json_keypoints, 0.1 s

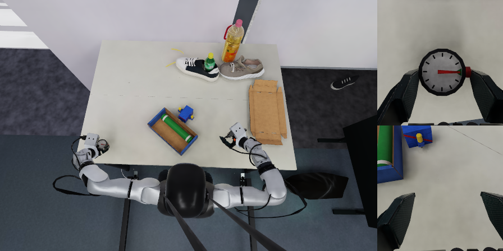R 294 -183 119, 58 53 -62, 67 -74 -1, 78. L 205 439 51, 54 -7 -84, -10 -99 1, 59. Camera 14 4 1000, 33 0 -95, 6 -100 2
{"right": {"points": [224.8, -247.2, 193.8, 261.1, -147.3, 119.8, 326.9, -219.7, 118.9]}, "left": {"points": [139.6, 447.1, 150.8, 200.9, 399.9, 51.0, 209.0, 478.0, 50.0]}}

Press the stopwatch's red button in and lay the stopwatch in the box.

{"right": {"points": [224.7, -247.4, 193.5, 260.9, -147.2, 119.5, 326.9, -219.9, 118.6]}, "left": {"points": [157.3, 419.9, 162.9, 222.4, 388.4, 65.3, 228.5, 425.6, 64.7]}}
